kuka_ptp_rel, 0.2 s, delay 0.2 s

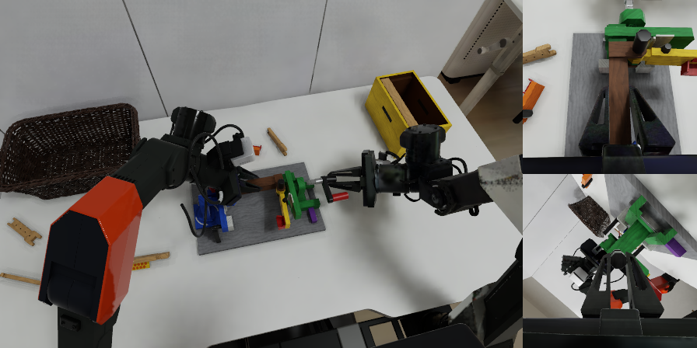R joints 3 109 -34 -32 57 98, 336 -178 82, 39 84 -37, -72 3 -69, 15. L joints -30 134 -105 35 -44 48, 359 -16 87, -4 -77 -64, -100 2 3, 20. Camera 43 44 671, 49 -11 -86, -22 -98 0

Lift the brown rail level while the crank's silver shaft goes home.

R: GRIP(0.0)
L: PTP_REL {A1 0.06, A2 -0.18, A3 0.62, A4 -0.79, A5 -0.20, A6 -0.77}
L: GRIP(6.9)
